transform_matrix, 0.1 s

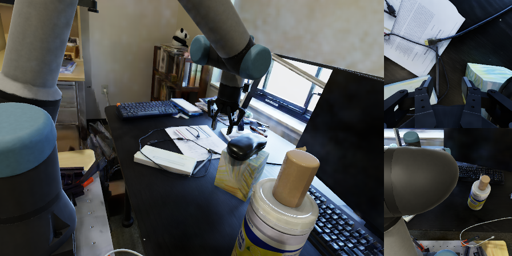R 535 166 155, 0 0 -100, 54 -84 0, 45. Camera 85 -367 448, 48 77 -41, 87 -46 14
matrix: 0.839 0.544 0.002 0.535 0.544 -0.839 0.002 0.166 0.002 -0.001 -1.000 0.155; gripper: 0.045

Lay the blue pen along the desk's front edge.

matrix: 0.838 0.546 -0.003 0.507 0.546 -0.838 0.002 0.181 -0.001 -0.003 -1.000 0.074
